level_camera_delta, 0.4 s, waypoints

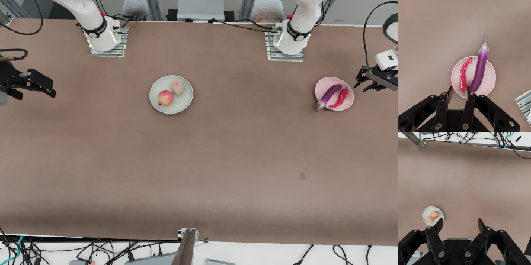R -448 490 274, 2 100 5, -100 2 -6, 89. L 745 787 487, -2 100 -2, -80 0 59, 39. Camera 932, 0 95 32, 100 0 0

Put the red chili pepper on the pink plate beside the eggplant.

R500500500 L497497512503498498501
